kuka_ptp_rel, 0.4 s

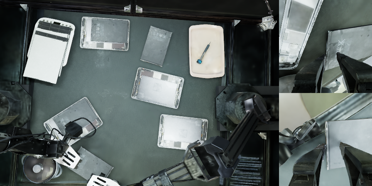R joints 29 51 -38 -7 60 -25, -283 83 15, -5 29 -96, 54 82 22, 24. L joints -29 3 51 -36 15 -58, -199 201 17, -33 -26 -91, -41 -83 38, 19. Camera 6 -12 840, 7 -6 -100, 0 -100 6

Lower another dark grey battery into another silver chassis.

R: PTP_REL {A1 0.33, A2 -7.97, A3 6.13, A4 -1.12, A5 1.11, A6 0.85}
R: GRIP(21.8)
L: PTP_REL {A1 2.45, A2 -4.14, A3 -5.21, A4 10.54, A5 8.46, A6 -8.36}
L: GRIP(17.1)
